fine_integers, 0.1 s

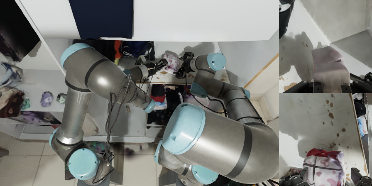R 543 -185 97, 55 33 -77, -83 34 -44, 86. L 571 -127 85, 56 -79 -26, -14 -40 91, 29. Camera -87 20 842, 51 1 -86, 3 -100 0
54306,-18466,9712,-14910,19495,-981,8643,57050,-12733,8498,18763,2518,6728,2933

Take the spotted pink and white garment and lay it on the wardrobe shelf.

52818,-19524,10849,-14898,19493,-987,8757,57077,-12725,8513,18761,2516,6735,39
